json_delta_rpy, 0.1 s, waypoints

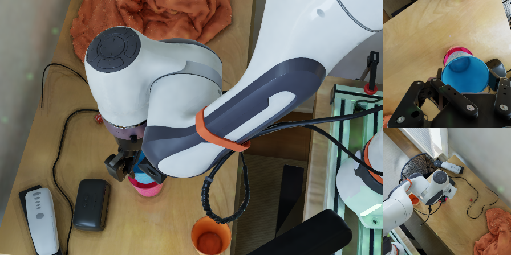R 455 86 155, -2 0 -100, 42 91 0, 77. Camera 298 394 967, 9 -43 -90, -98 -21 0

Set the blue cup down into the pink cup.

{"arm": {"position": {"x": 0.0, "y": 0.0, "z": -40.0}, "rotation": {"roll": -0.1, "pitch": -0.8, "yaw": 0.8}, "grip": 0.61}}
